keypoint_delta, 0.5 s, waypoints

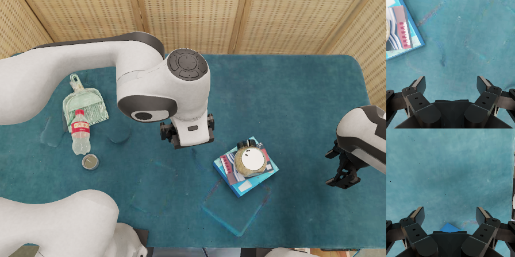R 400 748 166, -20 97 -15, -25 -20 -95, 80. L -12 705 250, -1 100 -5, -98 -2 -21, 80. Camera 871, 1 93 36, 100 -1 0

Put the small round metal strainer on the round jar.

R500500500501501504499499496 L272526468504503499509497515
